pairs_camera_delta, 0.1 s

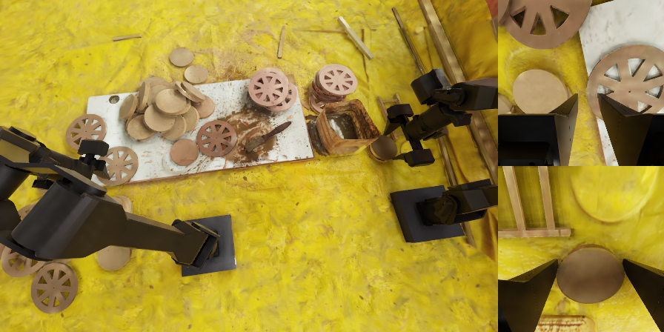R 444 -65 655, -7 34 94, 13 93 -33, 77. L -400 47 579, 1 30 95, 9 -95 30, 25. Camera 609, -1 -30 -95

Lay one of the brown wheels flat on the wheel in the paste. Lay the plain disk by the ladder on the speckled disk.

R: rotation rx=+0.1 ry=+0.0 rz=+0.0 grip=-3 | L: position x=+0 y=-1 z=+4 rotation rx=+0.0 ry=-0.1 rz=-0.1
